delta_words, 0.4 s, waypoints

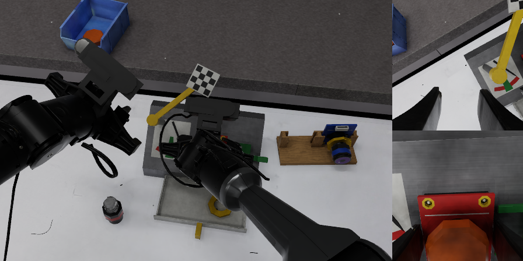R 25 679 434, 9 82 57, 99 1 -16, 60. L -128 518 419, 24 65 72, 77 33 -55, 33. Camera 758, 0 81 58, 100 0 0

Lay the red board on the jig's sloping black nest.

R down 6 away 3 tipaway 0 close 41 L right 0 tipaway 0 open 1
